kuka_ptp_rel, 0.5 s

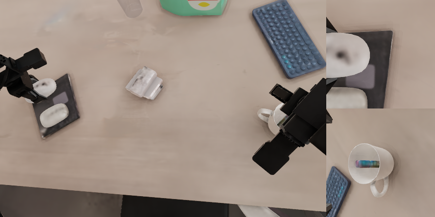R joints 83 -81 -61 -137 45 -2 69, 317 -392 170, 31 -25 -92, 62 79 0, 107. L joints -37 68 -55 -109 3 68 -57, 387 410 64, 3 4 -100, -84 -54 -5, 60. Camera 156 -196 717, 26 22 -94, 9 -98 -20

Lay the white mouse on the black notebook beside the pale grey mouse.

L: PTP_REL {A1 1.21, A2 -2.69, A3 -0.46, A4 4.73, A5 -0.03, A6 -2.82, A7 1.30}
L: GRIP(19.1)
